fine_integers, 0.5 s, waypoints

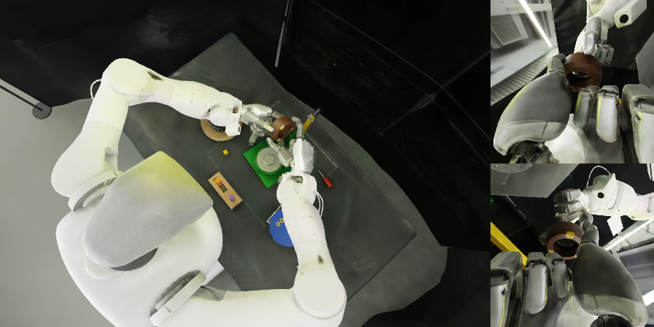R 515 13 245, 13 90 -42, -99 8 -15, 92, tips -64 -43 200, -64 -153 198, -27 -77 97, -7 -79 92, 11 -87 82. L 507 26 254, -10 -96 27, 72 -26 -64, 81, tips -60 49 197, -62 147 197, -27 78 99, -5 79 94, 13 85 84. Camera 222 -158 1119, 14 19 -97, 75 -66 -2
51540,1295,24544,-14944,14693,7910,9223,-6380,-4348,19962,-6365,-15288,19786,-2721,-7694,9657,-744,-7932,9159,1121,-8659,8153,50675,2560,25399,7298,14350,-19884,8128,-5951,4891,19704,-6199,14693,19695,-2659,7805,9857,-545,7949,9358,1252,8542,8409

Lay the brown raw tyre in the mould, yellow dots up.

51519,1321,24877,-15021,14724,8006,4241,-6185,-4871,20065,-6132,-14814,19904,-2722,-7694,9656,-744,-7932,9159,1121,-8659,8153,50653,2569,25351,7279,14376,-19858,3850,-5973,4840,19695,-6201,14695,19695,-2659,7805,9856,-543,7946,9361,1252,8543,8409
